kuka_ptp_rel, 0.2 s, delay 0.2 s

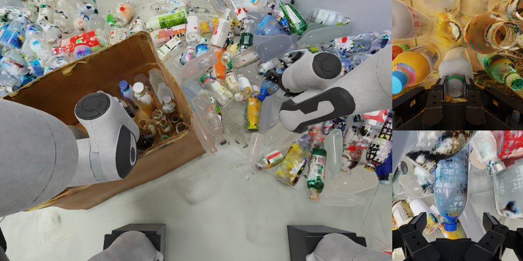R joints 13 40 -5 -126 -18 186 20, 587 -197 148, 32 2 -95, -57 -80 -21, 85. L joints -10 4 8 -167 -11 166 -63, 314 302 213, -8 -3 -100, 45 -89 -1, 26. Camera 172 104 938, 29 2 -96, 1 -100 -1

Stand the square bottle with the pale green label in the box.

R: PTP_REL {A1 0.10, A2 0.04, A3 -0.07, A4 -0.05, A5 0.34, A6 0.25, A7 -0.20}
R: GRIP(84.9)
L: PTP_REL {A1 -0.17, A2 0.06, A3 0.09, A4 0.03, A5 -0.28, A6 0.15, A7 -0.04}
L: GRIP(0.0)
